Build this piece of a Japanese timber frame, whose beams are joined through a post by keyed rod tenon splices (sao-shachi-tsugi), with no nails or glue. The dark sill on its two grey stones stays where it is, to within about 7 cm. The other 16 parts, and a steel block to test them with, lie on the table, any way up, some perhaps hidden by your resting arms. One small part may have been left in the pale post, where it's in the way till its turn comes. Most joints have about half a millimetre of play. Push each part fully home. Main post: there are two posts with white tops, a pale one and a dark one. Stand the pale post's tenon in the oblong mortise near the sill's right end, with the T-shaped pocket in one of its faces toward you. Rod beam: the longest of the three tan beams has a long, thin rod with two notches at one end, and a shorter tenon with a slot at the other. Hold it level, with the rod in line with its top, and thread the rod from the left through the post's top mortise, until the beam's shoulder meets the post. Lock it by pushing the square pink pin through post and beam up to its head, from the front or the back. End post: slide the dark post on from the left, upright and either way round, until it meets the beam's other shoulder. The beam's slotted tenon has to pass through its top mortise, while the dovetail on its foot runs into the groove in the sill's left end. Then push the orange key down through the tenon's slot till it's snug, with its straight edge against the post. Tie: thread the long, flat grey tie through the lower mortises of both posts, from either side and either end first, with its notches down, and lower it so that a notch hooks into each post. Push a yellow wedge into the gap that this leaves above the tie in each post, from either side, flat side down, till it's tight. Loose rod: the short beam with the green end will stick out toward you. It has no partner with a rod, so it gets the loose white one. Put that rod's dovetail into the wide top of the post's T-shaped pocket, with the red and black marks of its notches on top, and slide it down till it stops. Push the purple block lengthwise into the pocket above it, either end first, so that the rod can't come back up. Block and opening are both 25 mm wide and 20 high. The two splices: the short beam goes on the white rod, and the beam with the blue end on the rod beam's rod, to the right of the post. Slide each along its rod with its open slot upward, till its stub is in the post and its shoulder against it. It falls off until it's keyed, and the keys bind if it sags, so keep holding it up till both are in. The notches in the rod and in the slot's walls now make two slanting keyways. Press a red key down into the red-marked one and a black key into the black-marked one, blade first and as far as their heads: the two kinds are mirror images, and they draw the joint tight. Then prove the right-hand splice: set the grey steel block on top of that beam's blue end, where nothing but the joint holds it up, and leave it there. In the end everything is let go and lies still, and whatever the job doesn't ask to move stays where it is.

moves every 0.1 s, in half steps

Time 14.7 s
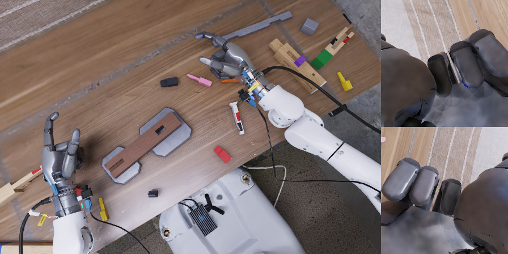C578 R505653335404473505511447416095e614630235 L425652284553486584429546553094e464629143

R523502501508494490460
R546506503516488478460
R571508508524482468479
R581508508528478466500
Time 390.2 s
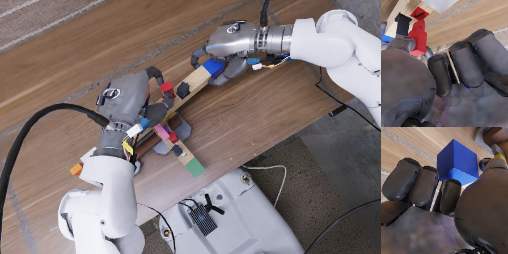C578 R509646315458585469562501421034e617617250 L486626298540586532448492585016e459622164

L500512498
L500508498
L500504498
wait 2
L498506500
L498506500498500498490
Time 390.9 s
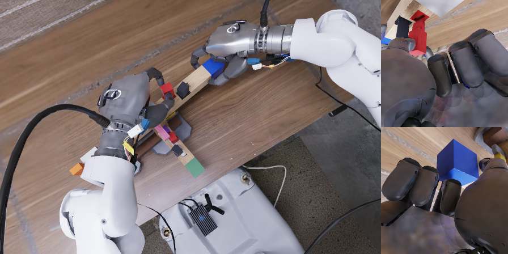C578 R509646315458585469562501421034e617617250 L485627298540586532448493585016e459622163

L498508500
L500506500
L500506500
L502506500
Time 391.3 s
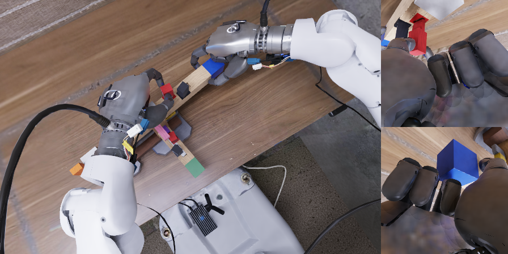C578 R509646315458585469562501421034e617617250 L485628298540586531448493585016e459622163

L502508500
L502508500
L500508500
L500508500
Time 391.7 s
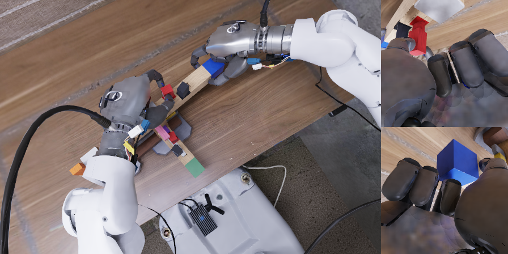C578 R509646315458585469562501421034e617617250 L485629298540586531448493585016e459622163

L500510498498500500490
L502514498
L502516498496500501490
L499518496
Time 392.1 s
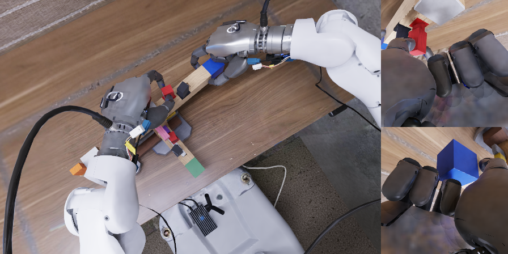C578 R509646315458585469562501421034e617617250 L485630298540586531448493585016e460622163

L499518496
L499518496
L499518496
L499518496
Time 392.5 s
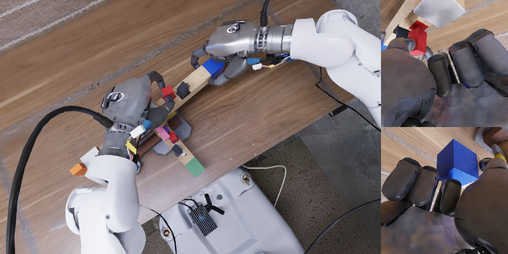C578 R509646315458585469562501422034e617617250 L485632298540586531448494585016e460623162

L499518496
L499516496
L499514496
L499516496
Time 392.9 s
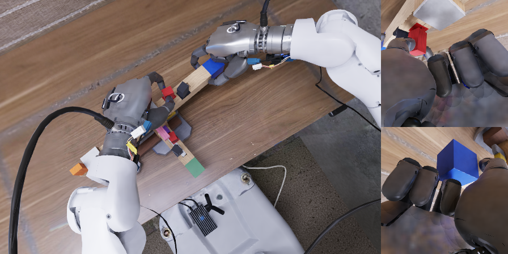C578 R509646315458585469562501422034e617617250 L485633298540586531448494585016e460623162

L501516496
L501516496
L501516496
L501518496
